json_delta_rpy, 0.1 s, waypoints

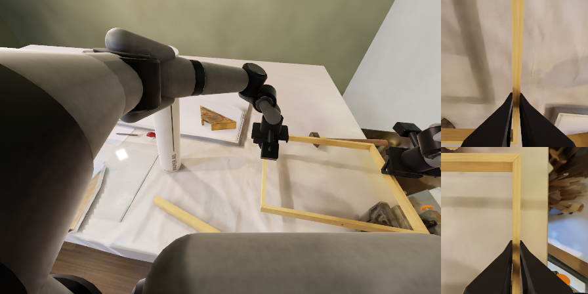R 375 -433 79, 36 -11 -93, -21 -98 4, 9. L 454 -93 73, -4 -3 -100, 21 98 -4, 9. Base. Camera 62 58 495, 70 -1 -71, 0 -100 1

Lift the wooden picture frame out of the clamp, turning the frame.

{"right": {"position": {"x": 2.3, "y": 0.9, "z": 1.9}, "rotation": {"roll": 0.2, "pitch": -0.9, "yaw": 0.4}, "grip": 0.00}, "left": {"position": {"x": 0.2, "y": 0.4, "z": 2.1}, "rotation": {"roll": 0.1, "pitch": 0.0, "yaw": -0.2}, "grip": 0.00}, "base": {"forward": -0.5, "left": -0.2, "turn_left": 0.0}}
